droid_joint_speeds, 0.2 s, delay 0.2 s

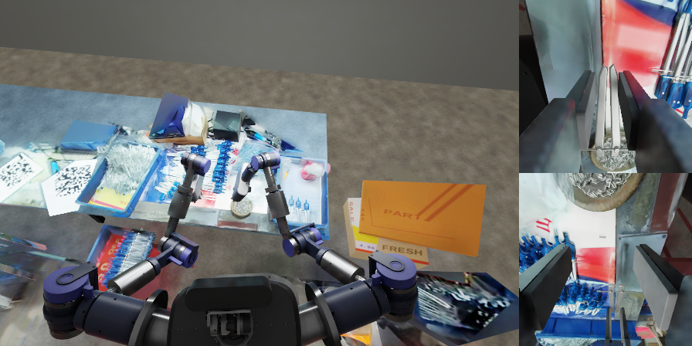R joints 146 -110 -79 -63 -2 105 124, 525 30 159, 7 34 -94, -98 19 0, 43. L joints 37 111 -90 -69 12 123 -105, 538 199 124, -1 0 -100, 98 -18 -1, 15. Camera -88 -45 1320, 53 -4 -85, -4 -100 2

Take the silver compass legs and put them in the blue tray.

[-0.02, 0.02, 0.02, -0.01, 0.04, -0.03, -0.03, 0.53, -0.19, 0.09, 0.25, 0.45, -0.27, -0.22, -0.41, 1.00]
